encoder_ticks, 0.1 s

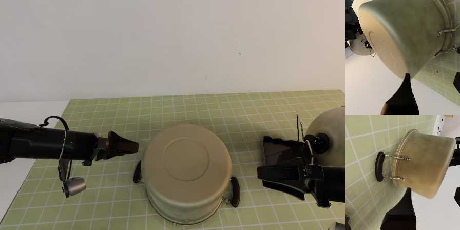R joints -12 78 -21 79 66 117, 211 -141 145, 28 85 -44, -8 48 87, 69. L joints 10 89 -44 -66 66 -116, 287 164 148, 21 -79 -57, 33 61 -72, 69. Camera 93 41 489, 66 2 -75, -1 -100 -4
1916,2936,1808,2943,2803,3385,69,2163,3064,1544,1294,2796,727,69

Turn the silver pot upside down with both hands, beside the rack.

done
